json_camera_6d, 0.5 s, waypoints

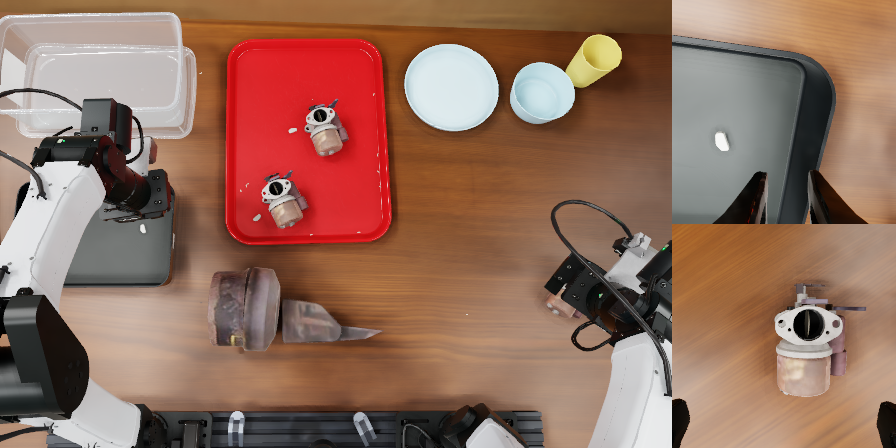R 389 103 759, 16 -5 99, 81 58 -10, 92. L -303 -27 813, 2 20 98, 99 -15 1, 21. Camera 877, 5 -22 -97
{"right": {"position": [0.389, 0.103, 0.759], "rotation": [0.567, -0.813, -0.133, 0.808, 0.580, -0.104], "gripper": 0.092}, "left": {"position": [-0.303, -0.027, 0.813], "rotation": [-0.148, -0.968, 0.202, 0.989, -0.148, 0.014], "gripper": 0.021}}

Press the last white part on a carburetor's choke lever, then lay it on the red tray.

{"right": {"position": [0.403, 0.116, 0.775], "rotation": [0.566, -0.815, -0.123, 0.812, 0.577, -0.089], "gripper": 0.092}, "left": {"position": [-0.330, -0.010, 0.820], "rotation": [-0.298, -0.930, 0.217, 0.954, -0.280, 0.110], "gripper": 0.021}}
